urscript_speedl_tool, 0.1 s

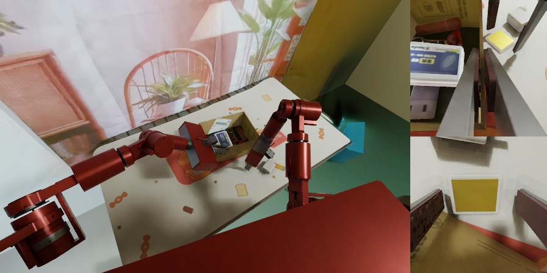R 186 668 405, -10 99 6, -56 0 -83, 70. L 71 599 410, 74 61 30, 34 6 -94, 4. Base. Head -17 52. Camera 692, 0 79 62, 100 0 0

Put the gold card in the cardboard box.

speedl(in_tool([0.002, 0.000, 0.034, 0.00, 0.00, 0.00]), a=5) # right
rq_move(77) # right
speedl(in_tool([0.000, 0.000, 0.000, 0.00, 0.00, 0.00]), a=5) # left
rq_move(255) # left
set_base([0.000, 0.000, 0.00])
set_head([0.00, 0.00])
